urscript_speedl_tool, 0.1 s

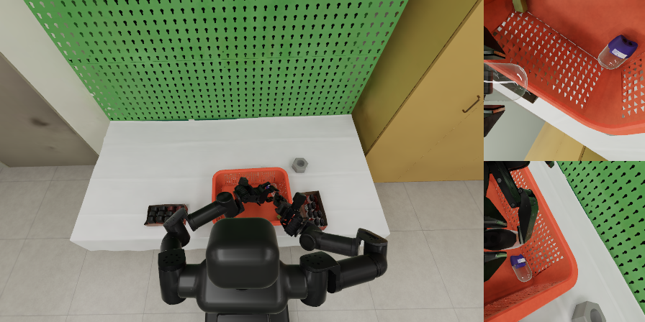R 159 1214 522, -24 49 84, 86 50 -5, 24. L 146 1229 547, 80 56 23, 36 -75 56, 49. Camera 1403, -2 85 53, 100 2 0

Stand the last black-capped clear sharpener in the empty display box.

speedl(in_tool([0.000, 0.000, 0.000, 0.00, 0.00, 0.00]), a=5) # right
rq_move(255) # right
speedl(in_tool([0.000, 0.000, 0.000, 0.00, 0.00, 0.00]), a=5) # left
rq_move(125) # left
